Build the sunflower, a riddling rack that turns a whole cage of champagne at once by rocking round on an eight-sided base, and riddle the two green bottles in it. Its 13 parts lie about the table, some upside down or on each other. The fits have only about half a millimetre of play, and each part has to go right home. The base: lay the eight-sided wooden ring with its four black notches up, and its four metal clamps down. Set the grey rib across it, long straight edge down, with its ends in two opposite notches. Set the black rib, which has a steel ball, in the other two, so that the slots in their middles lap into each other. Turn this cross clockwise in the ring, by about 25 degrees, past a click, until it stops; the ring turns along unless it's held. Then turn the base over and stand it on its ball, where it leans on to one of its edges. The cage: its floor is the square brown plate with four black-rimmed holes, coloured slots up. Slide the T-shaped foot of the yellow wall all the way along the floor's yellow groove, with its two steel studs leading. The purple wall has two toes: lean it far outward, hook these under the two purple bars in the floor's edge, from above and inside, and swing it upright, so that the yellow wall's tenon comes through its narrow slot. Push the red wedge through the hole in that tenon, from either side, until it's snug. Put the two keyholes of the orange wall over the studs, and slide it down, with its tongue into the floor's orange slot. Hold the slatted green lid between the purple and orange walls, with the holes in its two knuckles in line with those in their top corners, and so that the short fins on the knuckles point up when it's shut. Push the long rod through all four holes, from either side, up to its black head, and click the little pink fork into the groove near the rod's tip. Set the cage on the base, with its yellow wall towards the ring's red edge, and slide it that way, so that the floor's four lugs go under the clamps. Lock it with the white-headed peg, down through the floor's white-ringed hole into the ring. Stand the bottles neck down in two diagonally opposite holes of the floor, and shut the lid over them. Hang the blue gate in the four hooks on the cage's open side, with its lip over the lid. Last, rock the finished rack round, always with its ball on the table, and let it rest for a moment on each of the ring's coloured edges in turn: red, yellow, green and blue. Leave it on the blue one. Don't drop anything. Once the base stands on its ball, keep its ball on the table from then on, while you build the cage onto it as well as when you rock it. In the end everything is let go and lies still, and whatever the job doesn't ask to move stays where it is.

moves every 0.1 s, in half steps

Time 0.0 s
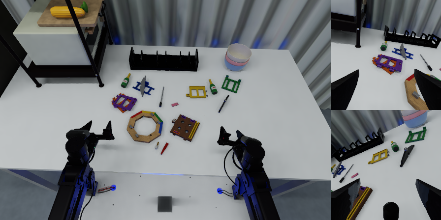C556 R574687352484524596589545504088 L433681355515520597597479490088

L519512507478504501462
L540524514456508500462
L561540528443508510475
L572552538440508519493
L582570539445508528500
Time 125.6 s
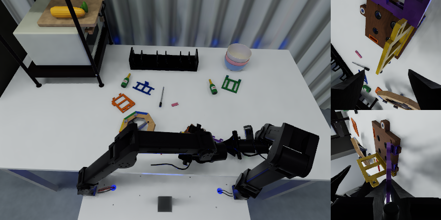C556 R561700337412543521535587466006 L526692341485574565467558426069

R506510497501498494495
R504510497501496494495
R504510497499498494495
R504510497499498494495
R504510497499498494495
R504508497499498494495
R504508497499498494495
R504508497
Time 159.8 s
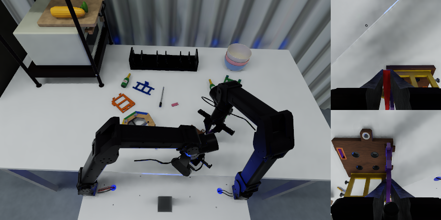C556 R550694346474591469575499434006 L534698323516597518424500565011

L509498505502484498490
L507498509502488500490
L508500511502492502490
L508500513502494500490
L506500515502494500490
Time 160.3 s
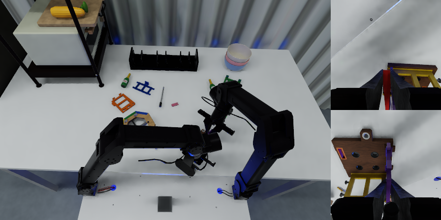C556 R550694346474591469575499434006 L536698324516597519421501561011

L508500517502494500490
L506498511
L501500506
L499500504
L499500504
L499500504
L499498504
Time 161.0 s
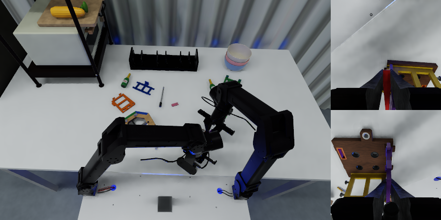C556 R550694346474591469575499434006 L537698326515597520419501559011

hold
hold
hold
hold
L493500493
L486500484
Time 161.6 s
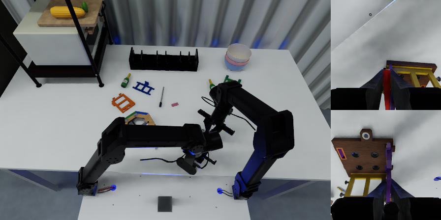C556 R550694346474591469575499434006 L536699325515597520419500559011

L481498478
L481496478
L490496489
L492496489
L490496489
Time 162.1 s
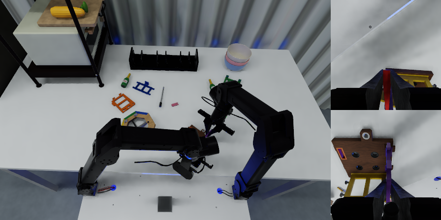C556 R550694346474591469575499434006 L532699321515597520419500559011

L488494488
L495494493
L497494492
L494496489
L492496485
